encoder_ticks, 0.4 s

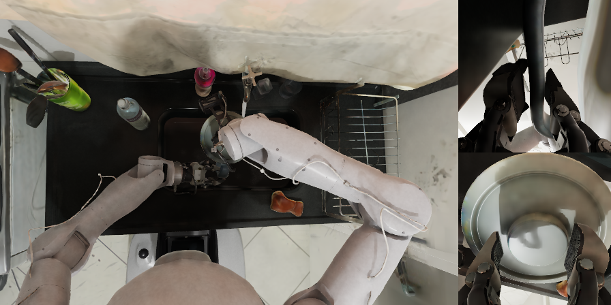R joints 18 -55 -21 -101 16 39 60, 428 -112 277, 16 7 -98, 42 -91 0, 69. L joints 58 -74 -28 -67 -84 35 -28, 309 -117 138, -3 -97 -24, 98 -8 20, 16. Camera 306 -8 1079, 8 -14 -99, -1 -99 14
2251,1426,1812,898,2227,2491,2733,69,2713,1211,1727,1280,1096,2451,1730,16

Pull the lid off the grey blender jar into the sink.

2251,1427,1812,897,2227,2492,2734,19,2713,1211,1728,1282,1097,2450,1730,0
